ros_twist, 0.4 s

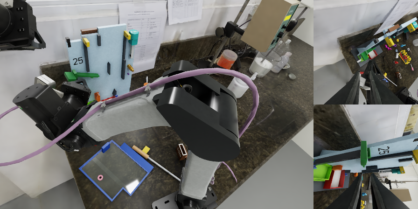R 381 -22 204, 91 -38 -18, 5 -31 95, 15. L 384 57 341, 46 -43 -78, -32 -90 30, 17. Camera -34 6 597, 54 -41 -74, -41 -89 20

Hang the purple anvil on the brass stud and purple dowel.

right_twist: {linear: {x: -0.045, y: -0.122, z: 0.006}, angular: {x: 0.31, y: 0.01, z: -0.32}}
right_gripper: {position: 0.015}
left_twist: {linear: {x: 0.000, y: 0.000, z: 0.000}, angular: {x: 0.00, y: 0.00, z: 0.00}}
left_gripper: {position: 0.016}
